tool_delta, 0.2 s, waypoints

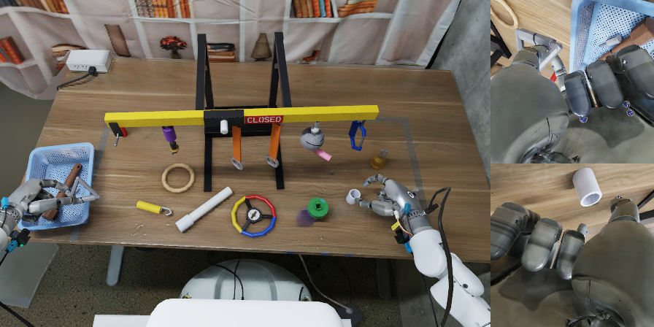R 340 937 437, -51 80 32, -54 -1 -84, 45, tips -59 -133 237, -57 -187 236, -27 -142 137, -6 -144 132, 16 -145 128. L -448 861 393, 65 72 23, -64 37 67, 8, tips -43 160 222, -43 176 223, -21 153 128, -1 156 123, 20 157 118. Camera 1015, 0 87 50, 100 0 0

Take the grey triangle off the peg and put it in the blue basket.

R500500500500500500503t500499500i500500500 L504519501502505491492t500500500i500500500m500500500
